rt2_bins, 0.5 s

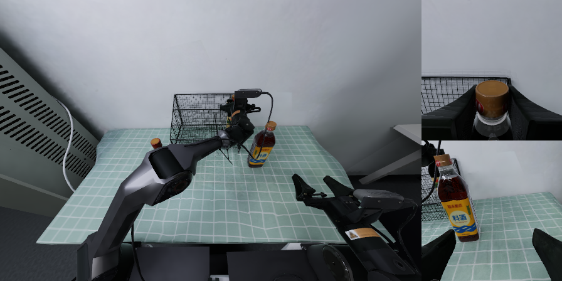R 185 -293 169, 98 1 -21, -1 -99 -11, 100. L 526 -85 266, 100 -3 0, -3 -100 0, 32. Camera 18 17 530, 69 2 -73, 0 -100 -2

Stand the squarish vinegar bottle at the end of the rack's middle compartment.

0 128 128 128 128 128 128 0 128 128 129 128 129 128 255
